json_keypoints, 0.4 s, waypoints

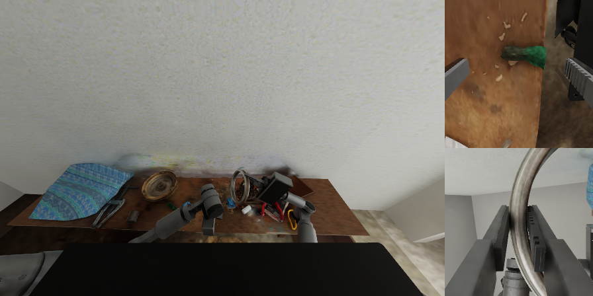R 496 -106 286, 31 90 30, -6 33 -94, 13. L 386 59 45, 0 1 -100, -100 4 0, 73. Base. Camera 139 1 753, 77 0 -64, 0 -100 0
{"right": {"points": [458.8, -214.3, 249.7, 497.1, -111.6, 301.4, 495.2, -100.5, 270.0]}, "left": {"points": [385.7, 57.9, 165.2, 339.0, 60.7, 45.3, 432.2, 56.6, 45.2]}, "base": [0.0, 0.0, 0.000]}

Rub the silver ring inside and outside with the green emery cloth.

{"right": {"points": [458.8, -214.2, 249.9, 496.7, -109.4, 295.4, 495.5, -102.7, 276.6]}, "left": {"points": [383.6, 55.9, 159.7, 337.0, 59.5, 39.9, 429.1, 55.8, 39.4]}}
